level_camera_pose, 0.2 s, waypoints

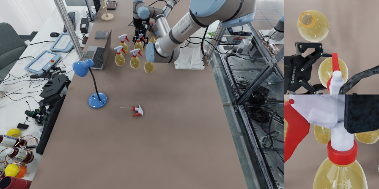R -40 970 1237, -23 59 -78, -96 0 28, 88. L -48 838 1224, -4 100 0, -9 -1 -100, 49. Camera 1009, -1 82 58, 100 1 0
R490742559477559422404500528088 L488710556496600500491499400049

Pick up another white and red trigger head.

R492734566477559423404500528088 L488702556496600500491500400049
